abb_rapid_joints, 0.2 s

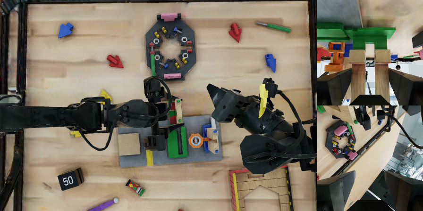R joints 9 73 60 -32 44 102, 65 -108 254, 60 61 -52, 6 61 79, 49. L joints 3 111 49 31 -1 -2, 26 -32 81, 6 -87 -49, 100 8 -2, 60. Camera 3 -4 870, 5 3 -100, 0 -100 -3
T_ROB_R: MoveAbsJ [9.0,73.5,60.2,-31.6,43.5,101.8], vmax, fine, tool0;
T_ROB_R: g_MoveTo 48.7;
T_ROB_L: MoveAbsJ [2.7,110.9,49.3,31.4,-1.3,-1.5], vmax, fine, tool0;
T_ROB_L: g_MoveTo 59.9;

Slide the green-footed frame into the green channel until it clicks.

T_ROB_R: g_MoveTo 49.5;
T_ROB_L: MoveAbsJ [1.9,110.8,49.3,31.2,-1.7,-1.7], vmax, fine, tool0;
T_ROB_L: g_MoveTo 18.6;
